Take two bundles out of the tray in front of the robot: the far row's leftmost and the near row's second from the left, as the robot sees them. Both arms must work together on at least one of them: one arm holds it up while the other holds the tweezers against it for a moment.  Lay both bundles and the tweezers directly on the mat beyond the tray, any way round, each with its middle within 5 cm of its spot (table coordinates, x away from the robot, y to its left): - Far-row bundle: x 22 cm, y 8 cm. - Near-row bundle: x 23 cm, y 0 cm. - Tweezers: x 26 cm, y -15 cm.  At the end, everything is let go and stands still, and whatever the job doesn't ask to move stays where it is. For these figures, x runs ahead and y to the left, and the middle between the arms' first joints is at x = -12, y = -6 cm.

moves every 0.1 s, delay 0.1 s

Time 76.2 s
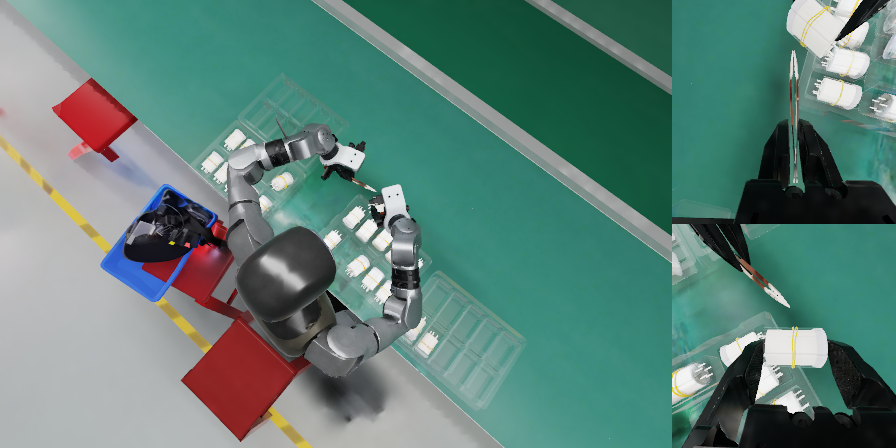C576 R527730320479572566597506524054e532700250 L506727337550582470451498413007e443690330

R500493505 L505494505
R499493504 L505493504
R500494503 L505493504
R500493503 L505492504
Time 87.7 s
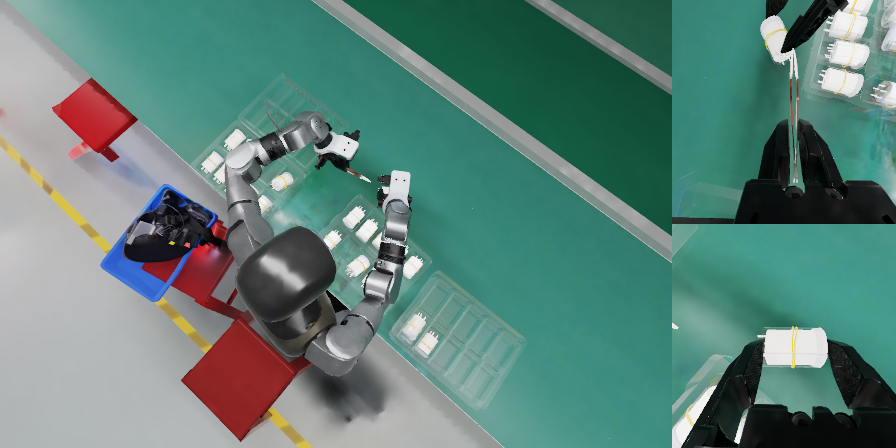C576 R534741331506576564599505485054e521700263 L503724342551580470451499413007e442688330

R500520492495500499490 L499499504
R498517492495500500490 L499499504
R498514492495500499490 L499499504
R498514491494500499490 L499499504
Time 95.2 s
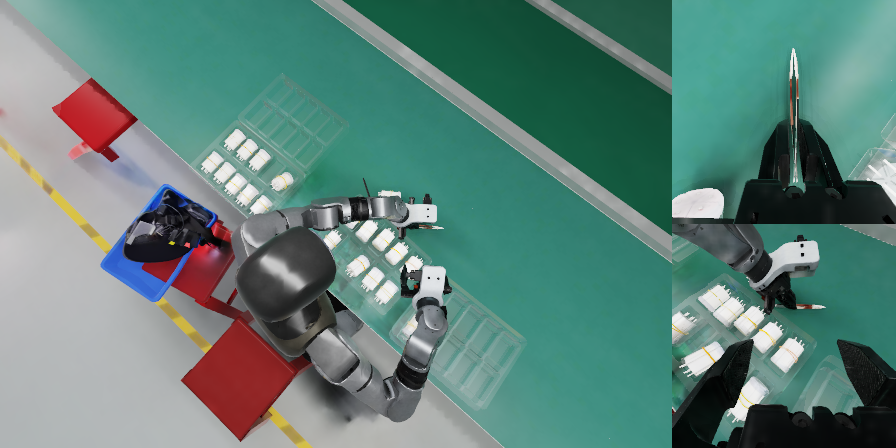C576 R547719276507562578599501490076e527701206 L555749309557582494492498400007e488700305

R501513491495503504500 L501500492501503500494
R501514491495503504500 L501500491501503500494
R501514491495503504500 L501501491501503501494
R501514491495503504500 L502501491500503500494
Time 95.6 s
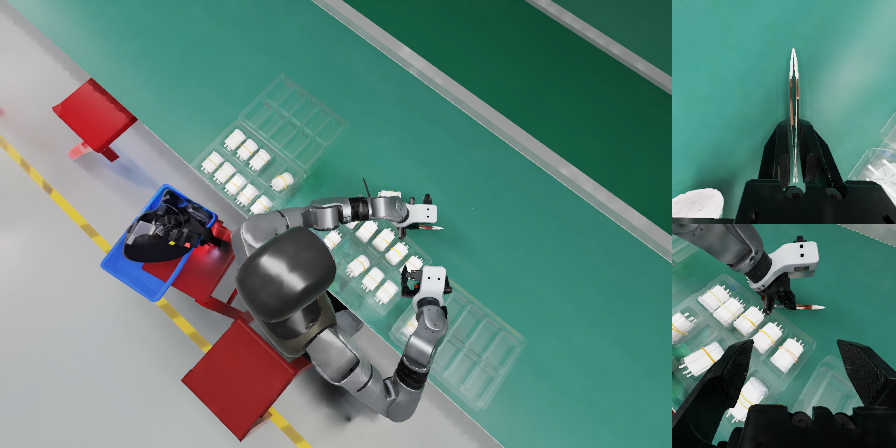C576 R547719276507562578599501490076e527701206 L555749309556582494492498400007e488700305

R500514491495503504500 L501501493
R500514491495503504500 L501500492501503500494
R500514491495502504500 L501500491501503500494
R500513491495502504500 L501501492501503500494
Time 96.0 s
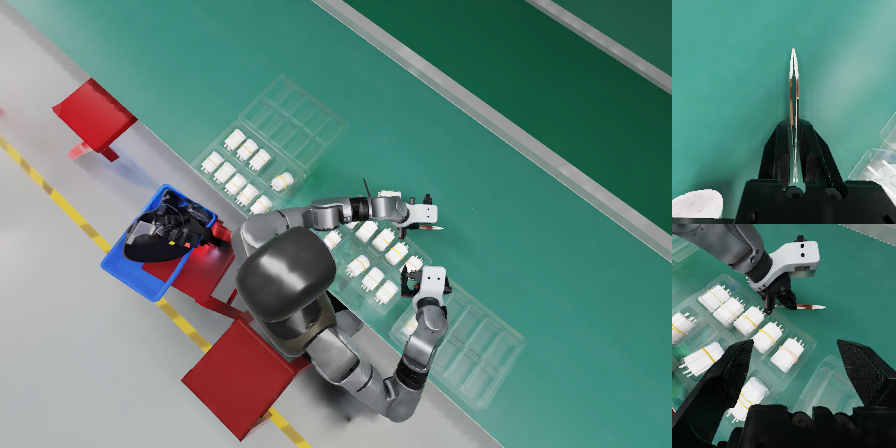C576 R547719276507562578599501490076e526701206 L555749309556582493492498400007e488700305

R500513491495502504500 L501500492501503500494
R501514490494503504500 L501501492501503500494
R501514491494503504500 L501501492501503500494
R501514490494503504500 L501500492501503500494
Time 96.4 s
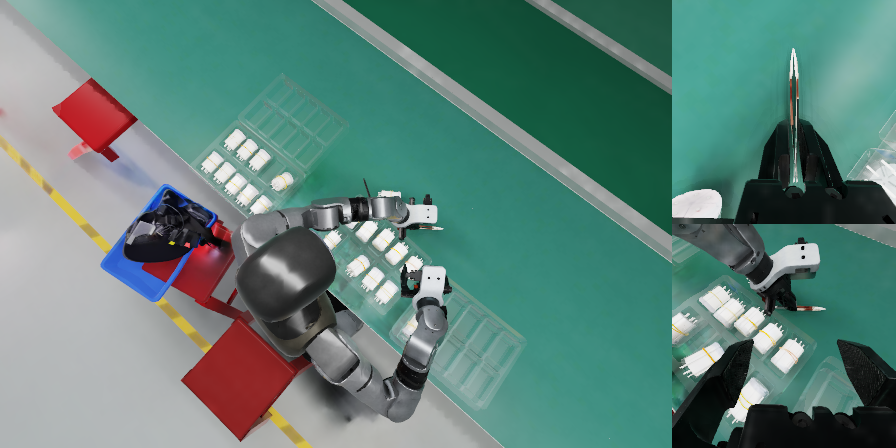C576 R547718276507561579599501490076e526701206 L555749309556582493492498400007e488700305

R501514490494503504500 L501500492501503500514
R500514490494503504500 L501499492501503500506
R501514490494503504500 L502499493501503500518
R501514491495503504500 L502500493501503500512
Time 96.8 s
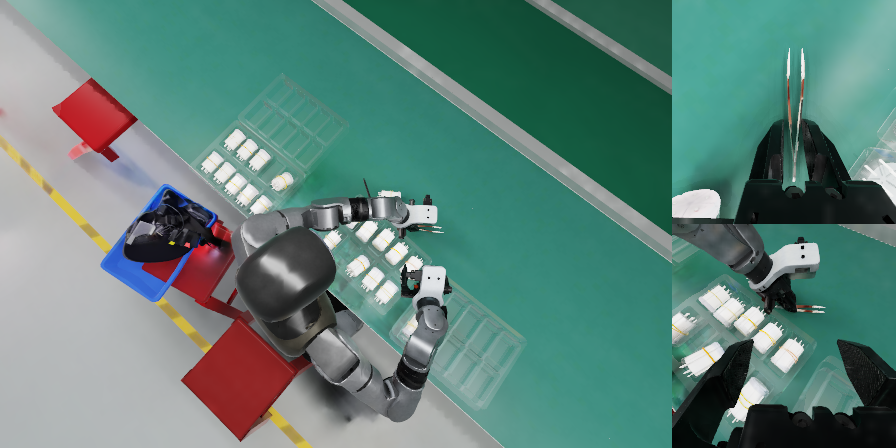C576 R547719276507562578599502490076e527701206 L555749308556582493491497400019e488700305

R501513491495503504500 L502500493501503500508
R501513491495503504500 L501500493
R500514491495503504500 L501500493
R501514491495503504500 L501500493
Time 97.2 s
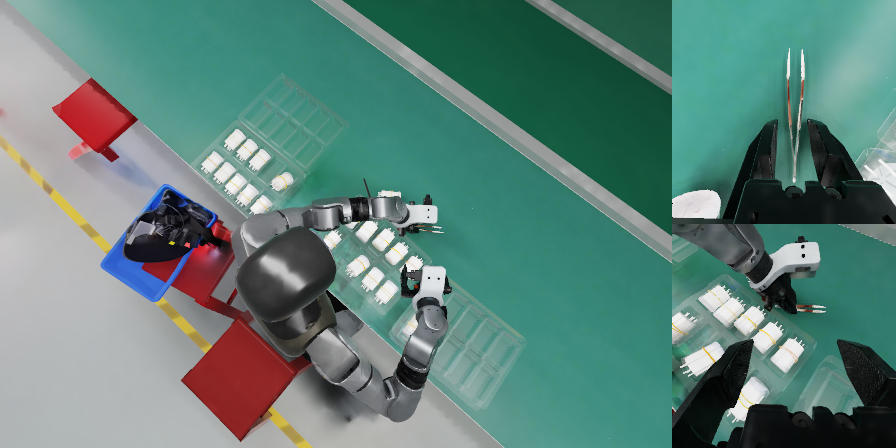C576 R547719276507562578599502490076e527701206 L555749308556582493491497400026e488700305

R500514491495502504500 L501497493
R500513491495502504500 L502495493
R501513491495503504500 L502488493501503499500
R501514490494503504500 L502481494501503499500
R501514490494503504500 L503467492501505496500
